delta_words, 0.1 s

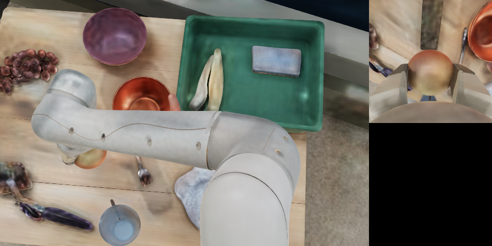R -209 1119 315, 0 100 0, 89 0 45, 72. Camera 1242, 0 95 32, 100 0 0

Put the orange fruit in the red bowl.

R right 46 up 8 away 53 ccw 12 close 41
